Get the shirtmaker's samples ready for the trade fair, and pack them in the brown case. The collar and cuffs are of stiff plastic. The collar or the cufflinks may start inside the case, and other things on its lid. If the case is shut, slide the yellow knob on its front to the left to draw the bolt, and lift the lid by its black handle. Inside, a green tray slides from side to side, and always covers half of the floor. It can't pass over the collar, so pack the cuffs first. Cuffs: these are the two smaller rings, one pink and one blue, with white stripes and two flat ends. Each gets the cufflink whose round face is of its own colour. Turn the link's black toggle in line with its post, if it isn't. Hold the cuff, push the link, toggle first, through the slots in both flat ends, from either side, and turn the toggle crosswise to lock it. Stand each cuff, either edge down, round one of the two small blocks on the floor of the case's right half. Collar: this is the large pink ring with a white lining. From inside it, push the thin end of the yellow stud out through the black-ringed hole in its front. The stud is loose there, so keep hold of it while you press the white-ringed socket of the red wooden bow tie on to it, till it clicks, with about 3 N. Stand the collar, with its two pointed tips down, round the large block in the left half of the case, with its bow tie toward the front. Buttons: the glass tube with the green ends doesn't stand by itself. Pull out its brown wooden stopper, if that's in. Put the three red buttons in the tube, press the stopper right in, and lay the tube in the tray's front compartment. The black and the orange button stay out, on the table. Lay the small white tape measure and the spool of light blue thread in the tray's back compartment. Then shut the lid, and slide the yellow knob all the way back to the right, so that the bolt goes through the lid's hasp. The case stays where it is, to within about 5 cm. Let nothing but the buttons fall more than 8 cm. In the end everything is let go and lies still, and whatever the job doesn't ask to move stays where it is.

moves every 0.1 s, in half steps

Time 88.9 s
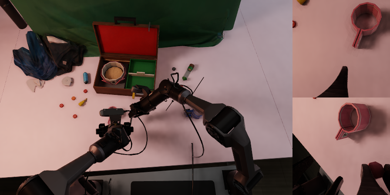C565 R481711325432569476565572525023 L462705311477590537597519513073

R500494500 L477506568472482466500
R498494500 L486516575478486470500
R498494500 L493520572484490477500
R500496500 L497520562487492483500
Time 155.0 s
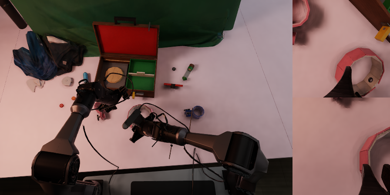C565 R485713314455582534561501579020 L471697337531592523578462549065

R574484501492520495500 L525506566518522523500
R570488503492518493500 L524506560516520521500
R577486510492522493500 L522504558516520521500
R585486510492524495500 L522504558516520521500
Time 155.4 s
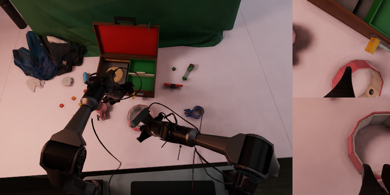C565 R495711314459584536567502574020 L475698345524594526587468537065

R598484509490526495500 L526504562518522521500
R574490507492520495500 L519504547515516515500
R574488505492520495500 L519502547515516515500
R580486506492522495500 L520502552517518517500
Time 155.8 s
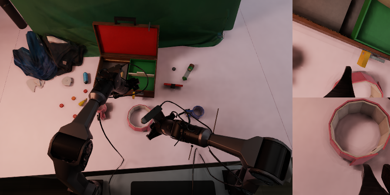C565 R507708315463585537574503567020 L479699352519594530592473527065

R596484507490526493500 L526502560518522521500
R576490506492522495500 L521502548515518517500
R576490504492522495500 L521502548515518517500
R582488502490522495500 L522502552517520519500
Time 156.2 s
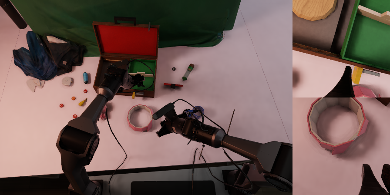C565 R518705316468587539581503559020 L482699359514593535596480517065

R596486503490526495500 L526502558518524521500
R574490501490520495500 L521502546515520517500
R576492500490520493500 L521502546515520517500
R582490500490520493500 L524500550515520519500
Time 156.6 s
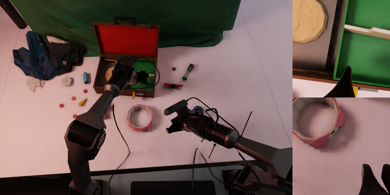C565 R530702317474588539587504549020 L486700366509591540599487506065

R594486499490522493500 L528500558516524521500
R574492497492518495500 L521502544513518517500
R574492497490518495500 L516502533511516515500
R580490498490520495500 L514502529509514513500
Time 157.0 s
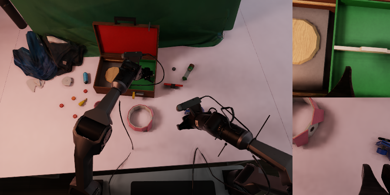C565 R542699319479589540592504539020 L489700373506589544600494497065

R592486497488522493500 L514500529509514515500
R571492493490516495500 L512500523507512511500
R571492493490516495500 L507502515505508508500
R579490494490518495500 L503502508504504506500
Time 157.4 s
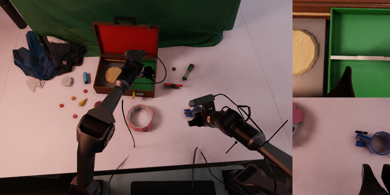C565 R554697320485591539595503530020 L490700376505589546600498493065

R591486495488522495500 L502500506504504504500
R569492491490516497500 L504500506
R567492491490516497500 L504500506
R573488493490518497500 L504500506
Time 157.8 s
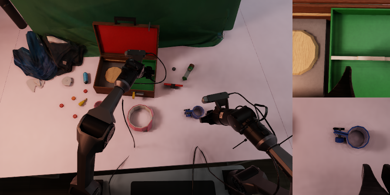C565 R566695320491592538598502520020 L490700376505589546600499493065

R587484494488522497500 L504500506
R565486495490516497500 L504500506
R560482496492514499500 L504500504
R560482498494516500500 L504498504
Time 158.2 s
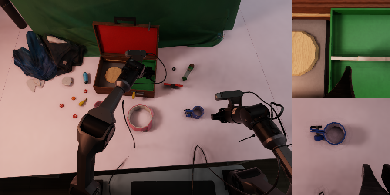C565 R578693320496594534600500509020 L490701376504589546600500492065

R560480498494516500500 L504498504
R552482498494514500500 L502498504
R540484497496510502500 L502498504
R532488496496508502500 L502498504
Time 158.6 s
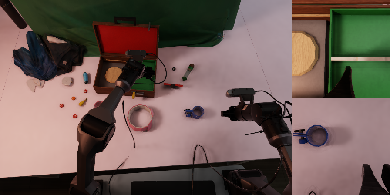C565 R587691321500594533600499502020 L490701376504588546600500491065

R526490496496506502500 L502498504
R520490495496506502500 L502498504
R516492497496506502500
R516492497496506502500
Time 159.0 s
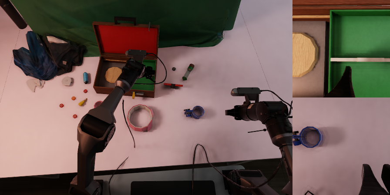C565 R591690321502594533600499499020 L491700376504588547600500491065

R516494497496506504500
R516494497494506504500
R508496497494504504500
R502498496
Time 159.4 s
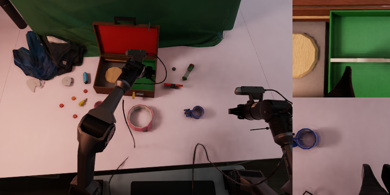C565 R593689321502595532600499496020 L491700376504588547600500491065

R500500496
R498502496
R498502496
R498500496
R498500496
R498500496
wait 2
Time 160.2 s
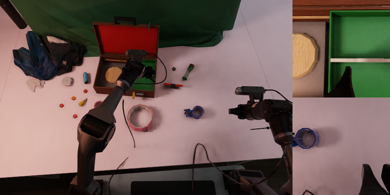C565 R593689321502595531600499496020 L491700376504588547600500491065

hold
hold
hold
hold
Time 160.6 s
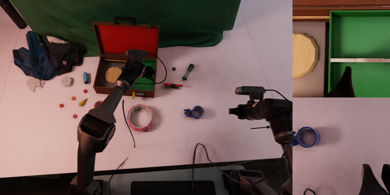C565 R593689320501595530600500496020 L491700376504588547600500491065

hold
L501516510
L503534518
L486544525
L468544528
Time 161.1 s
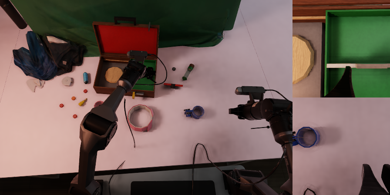C565 R593689320501595530600500496020 L491705379505588547599500490065

L438528522
L417516514
L423510506
L417504504
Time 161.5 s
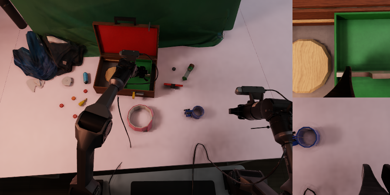C565 R593689320501595530600500496020 L481708382505588548599500489065

L410504503
L418502502
L412502504
L412502504
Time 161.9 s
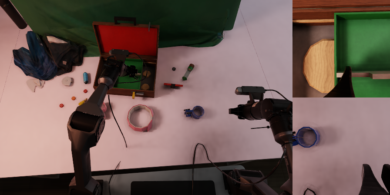C565 R593689320501595530600500496020 L470708383505588547599500489065

L418502502498496502500
L426502501
L436500499
L444500498
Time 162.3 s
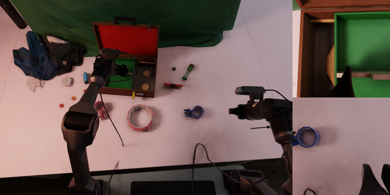C565 R593689320501595530600500496020 L460708384504588547599501489065

L450500498
L456500497
L462500497
L466500496
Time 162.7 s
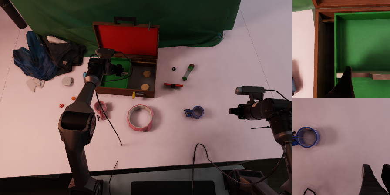C565 R593689320501595530600500496020 L455708385504588547599501489065

L468500496
L468500496
L468500496
L474500496
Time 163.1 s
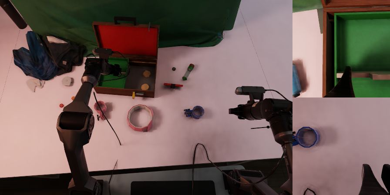C565 R593689320501595530600500496020 L452708385504588547599501489065

L478500494
L484500495
L486500495
L486500495
L486500495
L486500495
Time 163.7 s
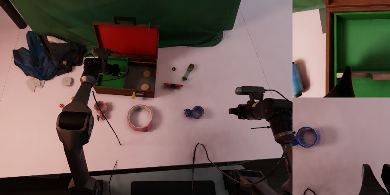C565 R593689320501595530600500496020 L451708385504588547599501490065

L488500495
L492500495
L496500496
L498500496
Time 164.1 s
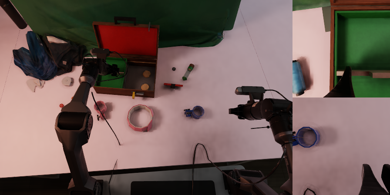C565 R593689320501595530600500496020 L450708385504588547600500491065

hold
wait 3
L506498498
L514496495
L515480485
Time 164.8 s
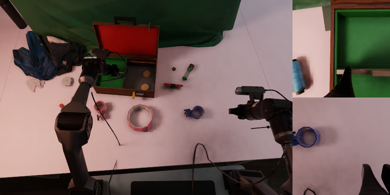C565 R593689320501595530600500496020 L449708384504588547600500491065

L518462475
L511462455500488496500
L504468440498478494500
L501488428499466490500
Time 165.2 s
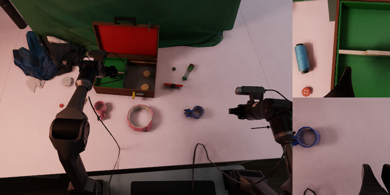C565 R593689320501595530600500496020 L448702376502589546600499499065

L497500426499460488500
L495508425501456488500
L495510425503454488500
L495514425503454488500
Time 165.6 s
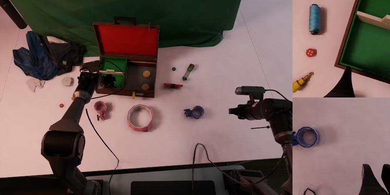C565 R593689320501595530600500496020 L446703362495589545597494524065

L495518425503454488500
L495524427503456488500
L495526431503458488500
L499518454503470492500
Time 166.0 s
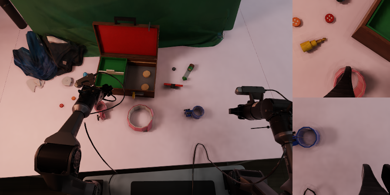C565 R593689320501595530600500496020 L443707348488590542587489548065

L503516462503476492500
L504516468502480494500
L504518468502482494500
L504516474502484494500
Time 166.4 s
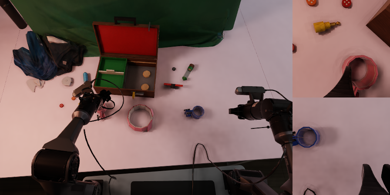C565 R593689320501595530600500496020 L441709342485590541580486559065

L505512480502486496500
L507510486502490496500
L509508489502492496500
L509508489502494498500
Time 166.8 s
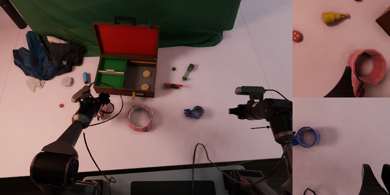C565 R593689320501595530600500496020 L441711338484590540575485565065

L509508489502494498500
L507510490502494498500
L508508495
L510504499
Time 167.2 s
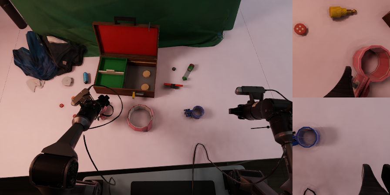C565 R593689320501595530600500496020 L440712336483590540572484567065

L510502503
L512500503
L510500503
L510500503
L510502503
L510502503
L510502503
L510502503
L510500503
L510500503
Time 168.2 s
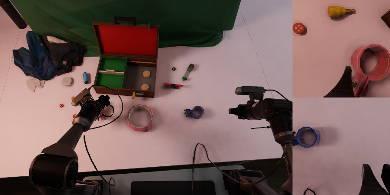C565 R593689320501595530600500496020 L441712336483590540572484567065

L506502502
L504502502
L504502502
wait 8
L498512506500500500508
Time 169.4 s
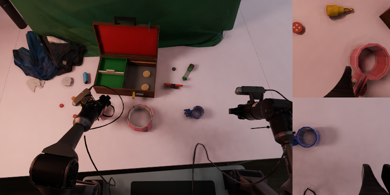C565 R593689320501595530600500496020 L441712337483590541573483567067

L497524514500500500508
L497530516
L493530516
L493524514
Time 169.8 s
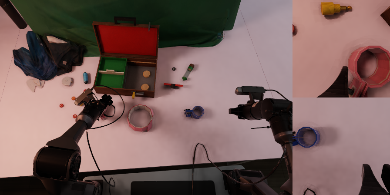C565 R593689320501595530600500496020 L442717339484590541573483566073

L491520509
L491514507
L491514507
L491516507
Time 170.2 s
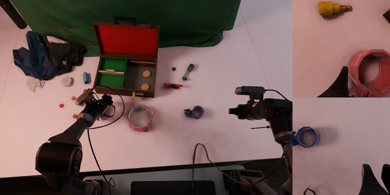C565 R593689320501595530600500496020 L441720340484590541573483566073

L491516507
L494510506
L494504504
L494502502
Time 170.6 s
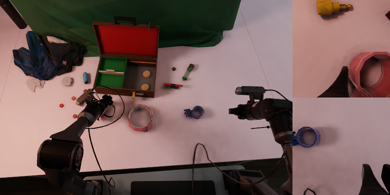C565 R593689320501595530600500496020 L441722341484590541573483566073

L494500502
L494500502
L494500500
L494500500
L494498502
L494498502
L494500500
L494500500
L494500500
L494500500
L494500500
L496500500
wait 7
L500498500500500500494
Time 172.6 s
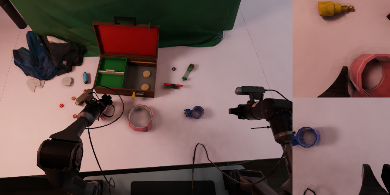C565 R593689320501595530600500496020 L441722341484590541573483566072

L500500500500500500494
L500500500500500500488
L498500500500500500488
L500500500500500500488
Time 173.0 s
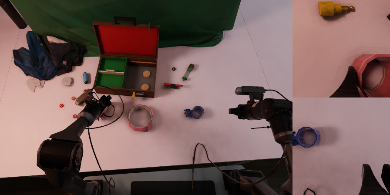C565 R593689320501595530600500496020 L440722341483590541573483566057

L500500500500500500488
L500500500500500500488
L500500500500500500494
L500500500500500500494
